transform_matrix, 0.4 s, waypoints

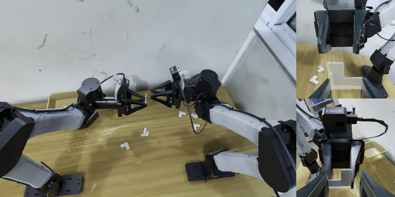R 244 -82 253, 7 100 -1, 95 -7 -32, 37. L 230 -40 222, -7 -100 -1, -94 6 32, 34. Camera -79 3 729, 54 -11 -84, -10 -99 6
right matrix: 0.316 0.946 0.070 0.244 -0.011 -0.070 0.997 -0.082 0.949 -0.316 -0.011 0.253; gripper: 0.037
left matrix: 0.320 -0.945 -0.068 0.230 -0.035 0.060 -0.998 -0.040 0.947 0.322 -0.014 0.222; gripper: 0.034

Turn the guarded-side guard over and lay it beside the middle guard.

right matrix: 0.326 0.943 0.069 0.245 -0.017 -0.068 0.998 -0.060 0.945 -0.327 -0.006 0.243; gripper: 0.038
left matrix: 0.320 -0.945 -0.068 0.230 -0.035 0.060 -0.998 -0.040 0.947 0.321 -0.013 0.223; gripper: 0.030
